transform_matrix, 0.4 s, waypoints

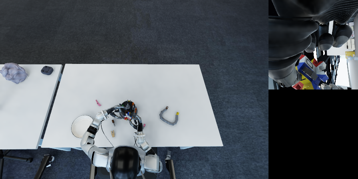R 253 -3 228, 14 73 67, 87 -41 27, 29, tips -40 73 130, -38 115 129, -32 75 77, -47 78 73, -57 81 60. L 285 60 213, -45 -89 1, 86 -43 26, 60, tips 9 62 135, 6 137 131, 14 81 76, 29 84 75, 42 84 66. Camera -6 -28 1121, 48 2 -88, 8 -100 2
right matrix: -0.476 0.868 0.137 0.253 -0.546 -0.415 0.728 -0.003 0.689 0.272 0.672 0.228; gripper: 0.029; thumb: -0.040 0.073 0.130; index: -0.038 0.115 0.129; middle: -0.032 0.075 0.077; ring: -0.047 0.078 0.073; little: -0.057 0.081 0.060
left matrix: 0.234 0.864 -0.446 0.285 -0.123 -0.429 -0.895 0.060 -0.964 0.264 0.006 0.213; gripper: 0.060; thumb: 0.009 0.062 0.135; index: 0.006 0.137 0.131; middle: 0.014 0.081 0.076; ring: 0.029 0.084 0.075; little: 0.042 0.084 0.066

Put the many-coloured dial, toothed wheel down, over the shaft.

right matrix: -0.375 0.924 0.079 0.274 -0.474 -0.264 0.840 -0.002 0.797 0.278 0.537 0.233; gripper: 0.000
left matrix: 0.379 0.925 -0.012 0.329 0.009 -0.016 -1.000 0.115 -0.925 0.379 -0.015 0.234; gripper: 0.064; index: 0.006 0.136 0.131
